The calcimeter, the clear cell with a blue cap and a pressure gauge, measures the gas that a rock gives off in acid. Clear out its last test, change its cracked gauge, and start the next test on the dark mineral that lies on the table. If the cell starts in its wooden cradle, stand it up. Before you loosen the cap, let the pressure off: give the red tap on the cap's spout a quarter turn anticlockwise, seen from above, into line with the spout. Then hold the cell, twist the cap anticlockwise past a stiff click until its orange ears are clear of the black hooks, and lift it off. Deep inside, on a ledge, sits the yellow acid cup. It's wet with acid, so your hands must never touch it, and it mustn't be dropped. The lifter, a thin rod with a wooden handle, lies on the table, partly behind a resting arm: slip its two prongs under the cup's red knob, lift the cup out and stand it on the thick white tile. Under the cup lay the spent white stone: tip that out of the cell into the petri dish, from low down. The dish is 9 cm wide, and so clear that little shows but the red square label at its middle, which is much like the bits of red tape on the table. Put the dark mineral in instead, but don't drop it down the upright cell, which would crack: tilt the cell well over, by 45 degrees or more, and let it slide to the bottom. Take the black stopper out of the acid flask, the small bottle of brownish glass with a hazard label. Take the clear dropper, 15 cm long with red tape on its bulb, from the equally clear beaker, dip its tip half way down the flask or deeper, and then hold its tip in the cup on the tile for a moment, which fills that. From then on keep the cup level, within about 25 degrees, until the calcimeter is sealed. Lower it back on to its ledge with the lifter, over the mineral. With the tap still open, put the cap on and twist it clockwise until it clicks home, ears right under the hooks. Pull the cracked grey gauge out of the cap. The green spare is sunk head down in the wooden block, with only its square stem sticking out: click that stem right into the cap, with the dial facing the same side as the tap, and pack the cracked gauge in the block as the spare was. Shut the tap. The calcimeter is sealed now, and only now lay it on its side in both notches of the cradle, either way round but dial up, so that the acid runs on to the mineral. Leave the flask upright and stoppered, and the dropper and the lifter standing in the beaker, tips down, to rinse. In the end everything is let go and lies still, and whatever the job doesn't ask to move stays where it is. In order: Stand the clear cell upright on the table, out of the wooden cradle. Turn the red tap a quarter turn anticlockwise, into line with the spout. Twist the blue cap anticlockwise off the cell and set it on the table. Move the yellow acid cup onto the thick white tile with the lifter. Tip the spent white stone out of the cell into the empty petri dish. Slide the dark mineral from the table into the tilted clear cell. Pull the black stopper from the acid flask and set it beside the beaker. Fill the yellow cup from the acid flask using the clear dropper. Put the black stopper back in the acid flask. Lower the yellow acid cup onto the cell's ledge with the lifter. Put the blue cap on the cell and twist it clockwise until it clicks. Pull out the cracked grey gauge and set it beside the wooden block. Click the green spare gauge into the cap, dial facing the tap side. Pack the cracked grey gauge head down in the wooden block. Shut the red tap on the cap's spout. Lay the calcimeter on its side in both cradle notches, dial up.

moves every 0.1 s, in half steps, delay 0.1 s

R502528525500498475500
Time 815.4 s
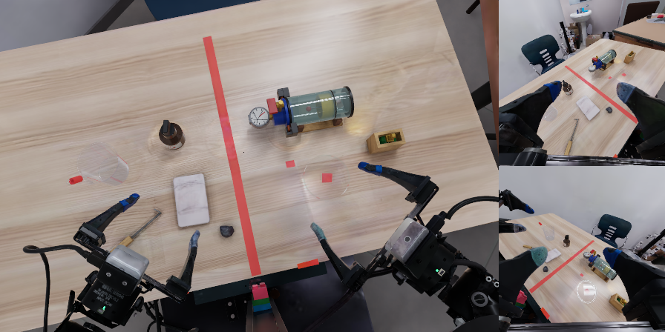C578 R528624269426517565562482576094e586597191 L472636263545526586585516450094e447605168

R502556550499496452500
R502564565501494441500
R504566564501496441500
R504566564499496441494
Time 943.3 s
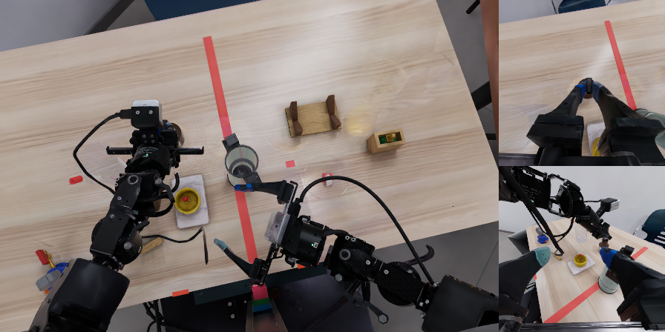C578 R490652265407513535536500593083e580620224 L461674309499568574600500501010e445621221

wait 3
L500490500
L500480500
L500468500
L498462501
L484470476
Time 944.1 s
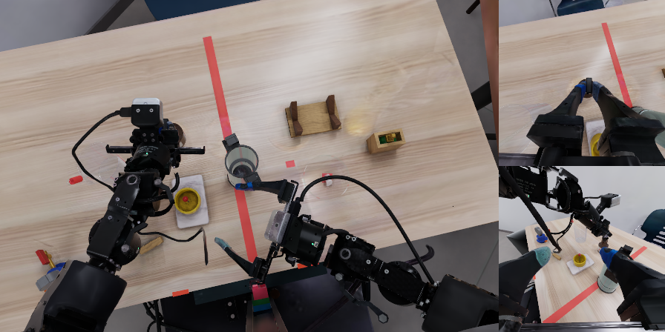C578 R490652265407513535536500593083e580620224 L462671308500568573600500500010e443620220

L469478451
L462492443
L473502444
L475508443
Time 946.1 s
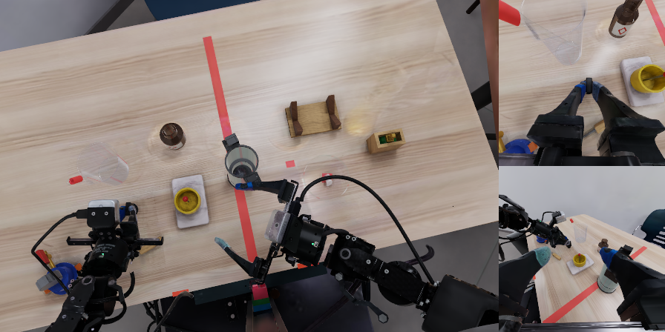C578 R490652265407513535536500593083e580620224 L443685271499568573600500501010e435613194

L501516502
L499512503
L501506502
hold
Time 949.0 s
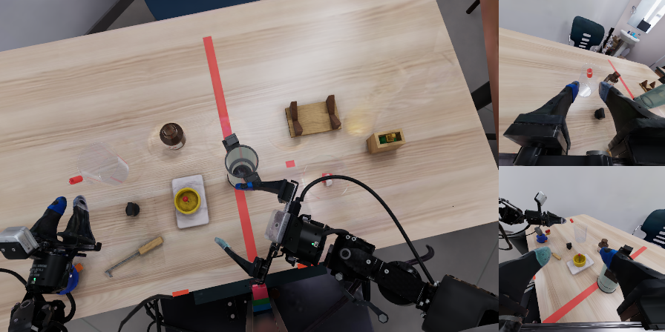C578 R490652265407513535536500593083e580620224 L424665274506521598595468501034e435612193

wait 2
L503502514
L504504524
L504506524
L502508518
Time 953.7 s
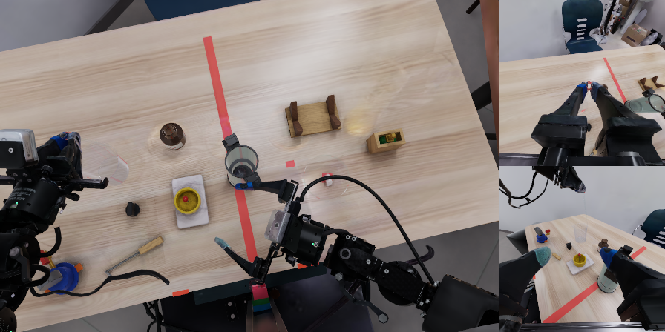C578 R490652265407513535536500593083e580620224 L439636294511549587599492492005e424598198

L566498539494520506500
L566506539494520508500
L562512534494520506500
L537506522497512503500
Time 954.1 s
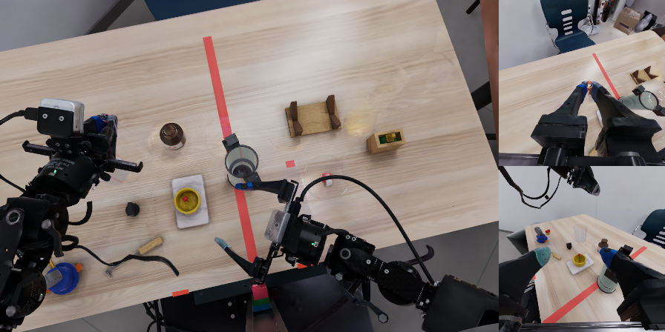C578 R490652265407513535536500593083e580620224 L452638301520554582598496479005e427605206

L526506521499508504500
L524510522497508505500
L530510520499510503500
L521506518499508503500
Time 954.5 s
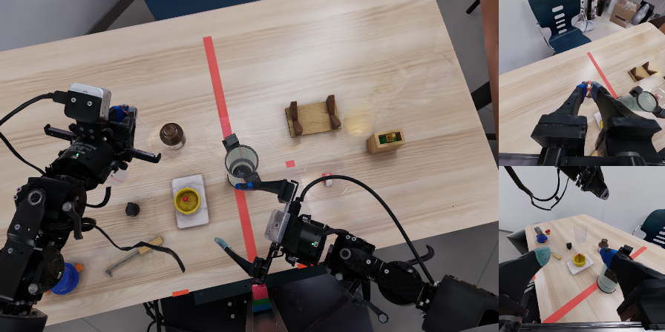C578 R490652265407513535536500593083e580620224 L456639305522556580597498475005e429608211

L517506513
L515504512500504500500
L514504510499504503500
L514504510499506503500
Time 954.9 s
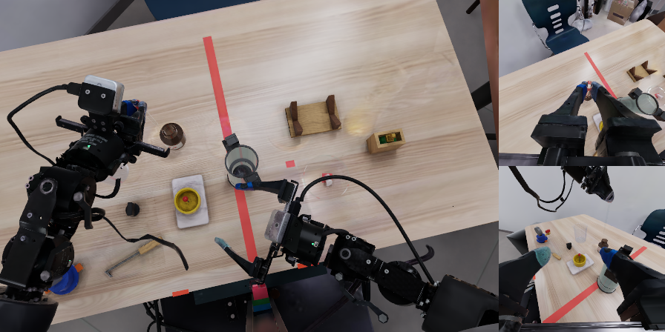C578 R490652265407513535536500593083e580620224 L459641307524558578596499472005e431610215

L514502510
L511504509500504500500
L508502506
L505500503
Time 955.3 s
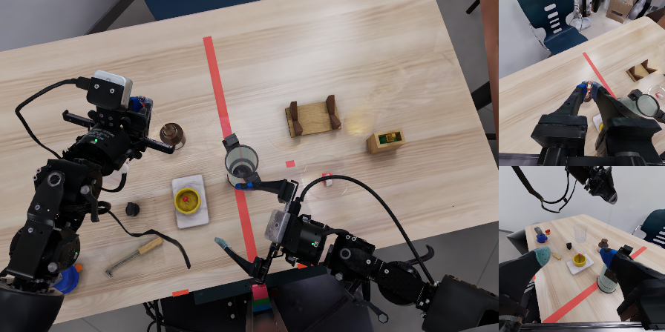C578 R490652265407513535536500593083e580620224 L461642309525558578595499470005e432611216

hold
hold
L505508503498502501500
L508518504496502501500
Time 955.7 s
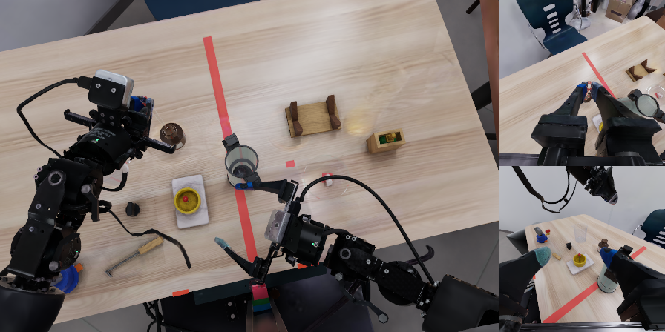C578 R490652265407513535536500593083e580620224 L461642309525558577595500469005e432611217

L507526502
L504528501
L502530499
L501534497
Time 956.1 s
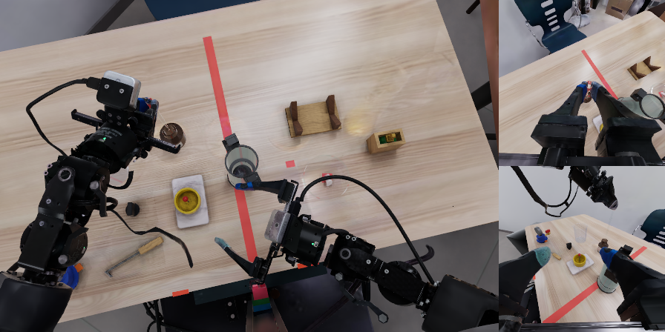C578 R490652265407513535536500593083e580620224 L462646309525559577595500469005e433612218

L501538497
L499536498
L501530497
L501518497
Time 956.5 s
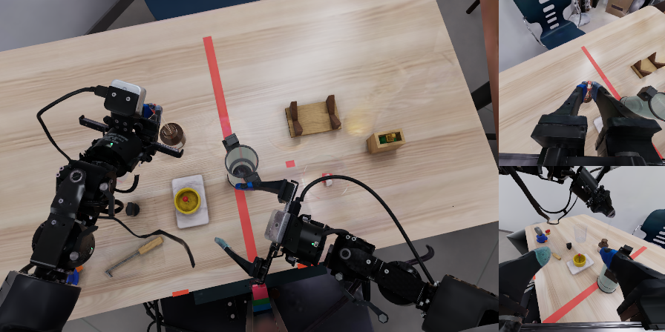C578 R490652265407513535536500593083e580620224 L462653309525559576595500469005e435614218

L502514499
L502514499
L502518499
L502518499
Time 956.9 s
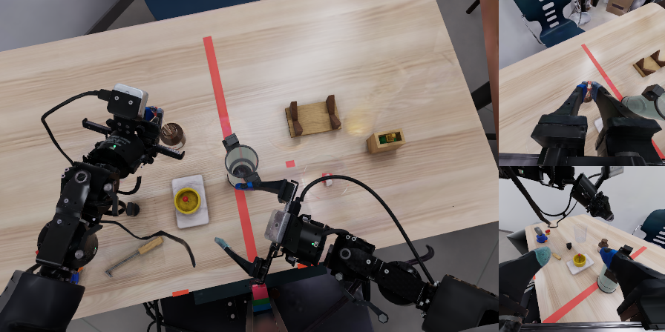C578 R490652265407513535536500593083e580620224 L462655309525559576595500469005e436615218

L501518497
L501516497
L501510497
hold
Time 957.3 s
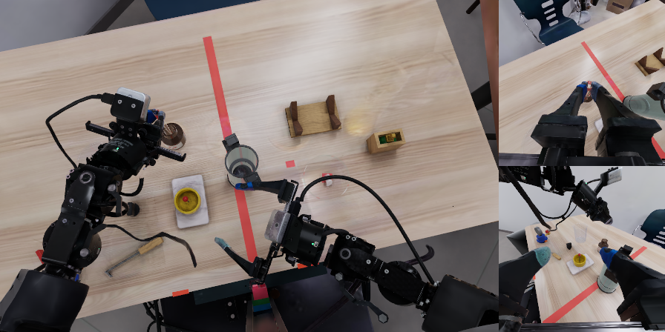C578 R490652265407513535536500593083e580620224 L462659309525560576595500469005e436615219

hold
hold
L502476499
L502450499
L501430502
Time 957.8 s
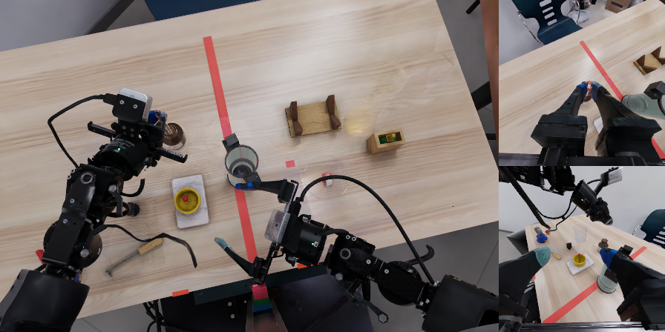C578 R490652265407513535536500593083e580620224 L463657308526560575595499468005e436615218

L494424506
L498424494
L502426480503502501500
L510450454503508501500
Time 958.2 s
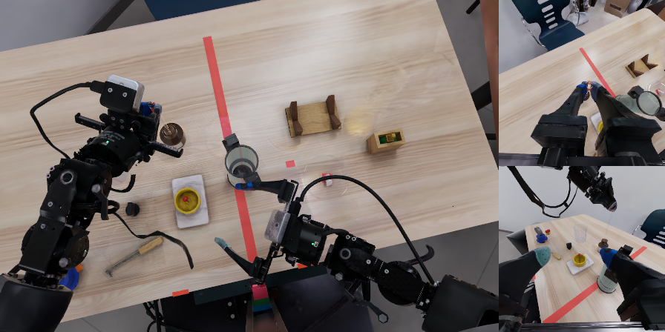C578 R490652265407513535536500593083e580620224 L463645307527561575594499467005e432611216

L513476437502510499500
L517494429500510500500
L515492432502508499500
L515488430502508499500
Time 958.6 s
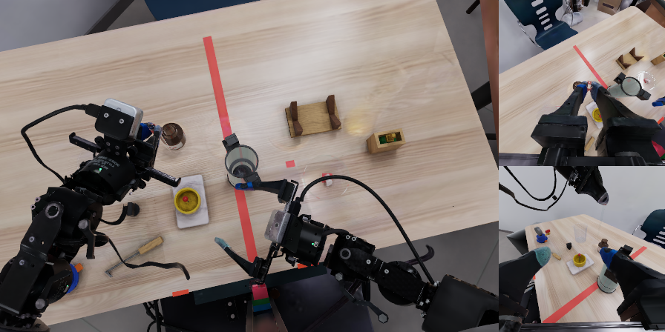C578 R490652265407513535536500593083e580620224 L466641295531560573592499461005e428606208

L513492430500506500500
L517496436502506499500e489464453
L517502442502508499500e491466461
L515504449500506500500
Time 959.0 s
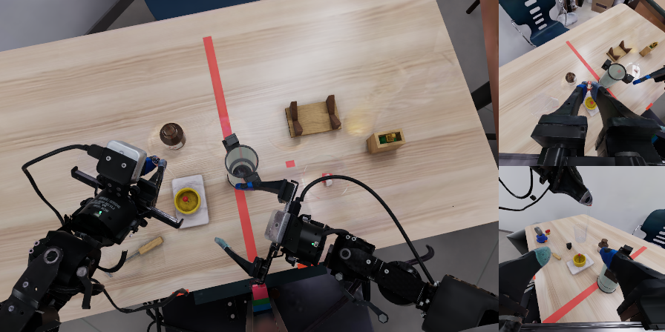C578 R490652265407513535536500593083e580620224 L468640282535560572590498457005e424599199

L510502461501506502500
L510500472
L505506484
L503510489
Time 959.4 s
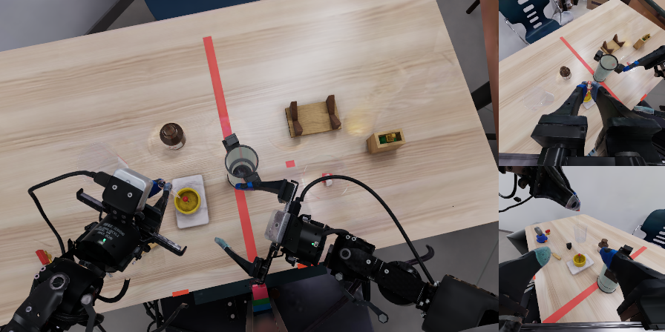C578 R490652265407513535536500593083e580620224 L470642275537560571589499454005e423594195

L501510491500502500500
L501512491
L501512491
L501514491
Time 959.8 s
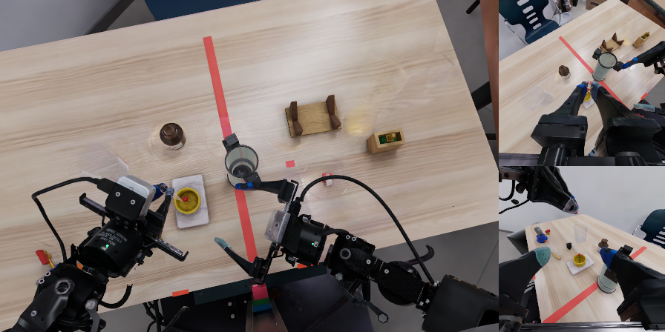C578 R490652265407513535536500593083e580620224 L471643273538559571588499453005e423593194

L501514491
L499508496
L501504497
hold
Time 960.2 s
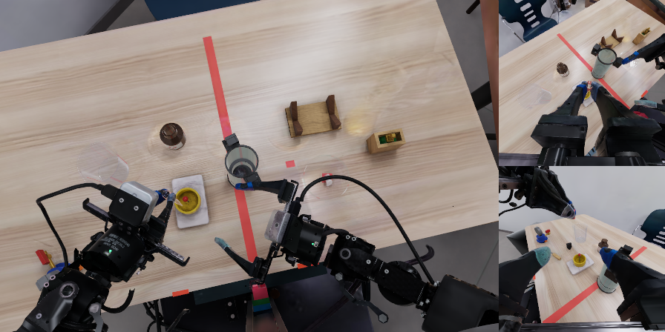C578 R490652265407513535536500593083e580620224 L471645272538560570588499453005e423594194

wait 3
L499514503
L501530502
L500536500
L502530499
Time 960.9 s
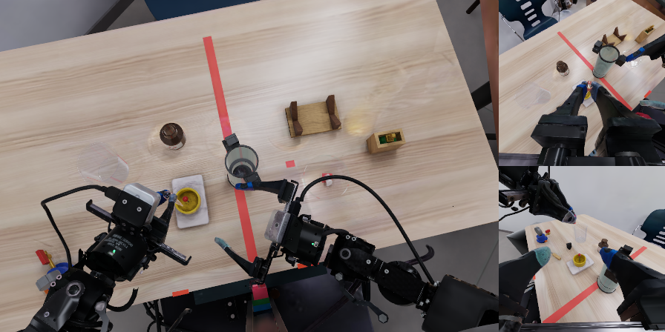C578 R490652265407513535536500593083e580620224 L471649272537560571588500453005e424596193

L501524502
L501512502
L499508503
L501510502
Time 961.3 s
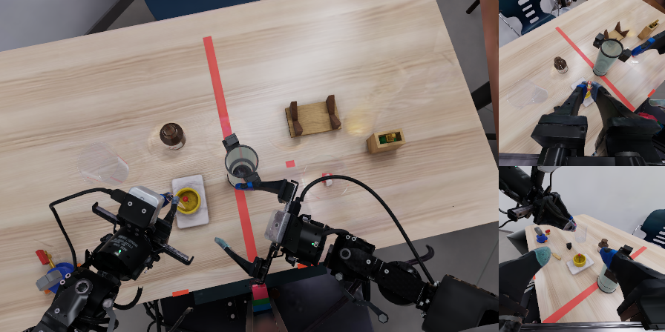C578 R490652265407513535536500593083e580620224 L471654272537560571589499454005e426600193

L501514502
L501514502
L501512502
L500508500
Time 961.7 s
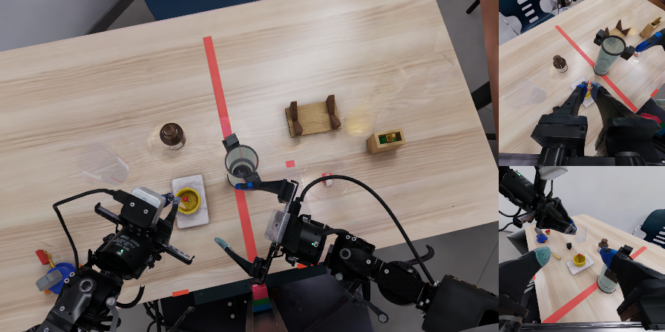C578 R490652265407513535536500593083e580620224 L471657272537560571589499454005e427601193

hold
hold
hold
hold
hold
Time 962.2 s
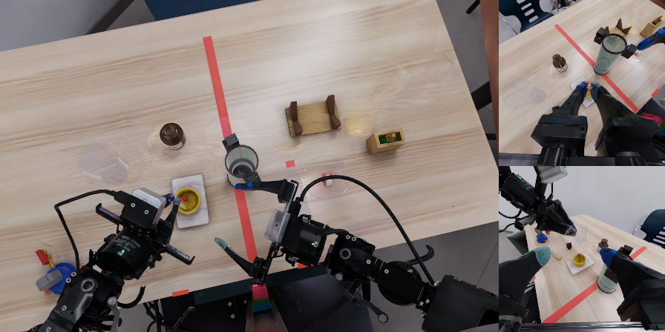C578 R490652265407513535536500593083e580620224 L471657272538560571589499453005e427601193

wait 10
L500486500
L501474502
L503450501
L501434502503500501500
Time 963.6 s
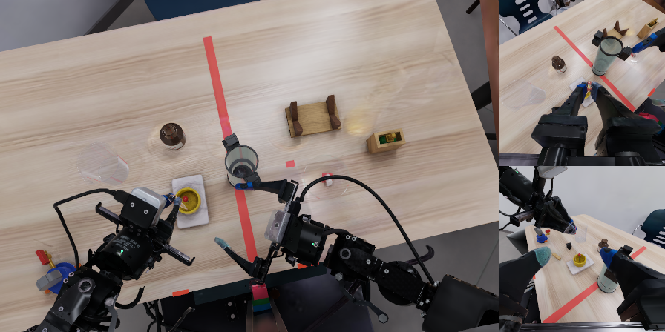C578 R490652265407513535536500593083e580620224 L471653271539560570588498453005e425598194

L483426512501500504500
L466430518496500506500
L447446532496498508500
L443464538496498506500
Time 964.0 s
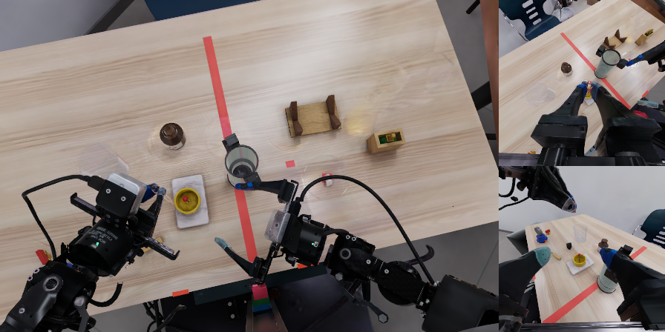C578 R490652265407513535536500593083e580620224 L467641274537562569589499454005e422591195

L435478540491496505500
L451486531496496506500
L455480536497494503500
L456480540492496501500
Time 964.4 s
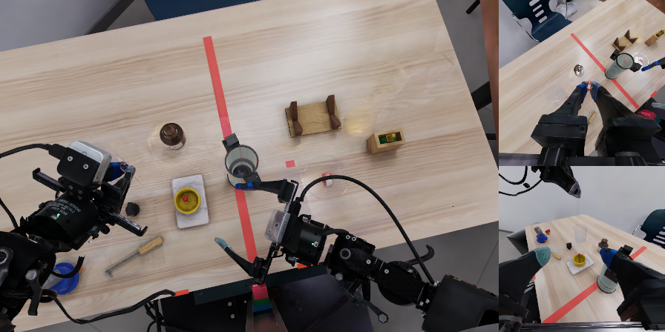C578 R490652265407513535536500593083e580620224 L457637280534567567589500455005e421590197

L442472553494492502500
L460478539498494501500
L458488533498496501500
L453496530494498502500
